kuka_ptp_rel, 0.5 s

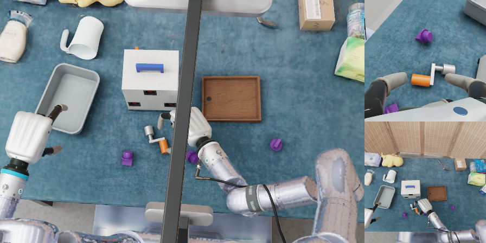R joints 51 -112 12 -90 -47 60 -34, 314 62 69, -24 60 -76, 89 45 7, 55, tips 1 93 123, -10 141 141, -17 88 82, -34 80 76, -54 84 76. L joints -1 -71 2 -105 99 89 29, 281 307 193, 41 -36 -84, 87 -12 48, 84, tips -7 78 141, 5 153 147, 12 80 78, 30 77 73, 48 81 67. Camera 2 -10 1221, 30 3 -95, 9 -100 0

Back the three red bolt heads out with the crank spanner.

R: PTP_REL {A1 6.40, A2 6.59, A3 -1.63, A4 -5.37, A5 -1.12, A6 0.49, A7 -4.85}
R: GRIP(69.0)
R: SET_thumb({thumb_x -0.3, thumb_y -2.5, thumb_z 2.7})
R: SET_index({index_x 0.0, index_y 3.1, index_z 0.1})
L: PTP_REL {A1 -3.56, A2 -6.00, A3 0.65, A4 2.55, A5 3.23, A6 -4.82, A7 13.44}
L: GRIP(71.9)
L: SET_thumb({thumb_x -0.2, thumb_y 4.3, thumb_z -2.5})
L: SET_index({index_x 0.7, index_y -5.4, index_z 0.8})
